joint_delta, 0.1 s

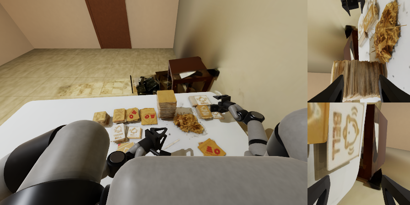R joints 1 22 26 -81 -74 -47 -19, 597 -362 65, 85 28 -45, 43 14 89, 59. L joints 13 76 -52 -144 -63 9 13, 315 9 136, 63 -75 -20, -31 0 -95, 39. Torso joints 609. Base. Camera 66 59 603, 69 0 -72, 0 -100 0

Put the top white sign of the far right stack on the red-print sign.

R499500500499501499500501 L500500500500500500500501
